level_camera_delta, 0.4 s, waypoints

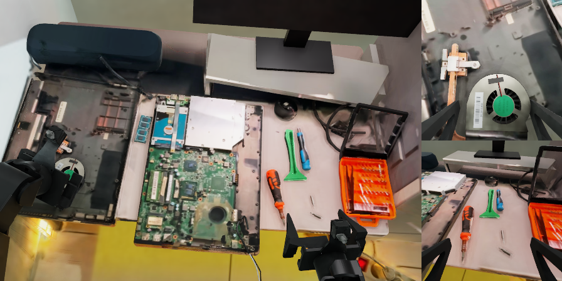R 250 750 205, -7 36 93, 100 -3 9, 99. L -257 799 302, 21 87 45, 90 1 -43, 85. Camera 821, 6 90 44, 100 -6 0

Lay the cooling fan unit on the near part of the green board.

L504502500500501499477
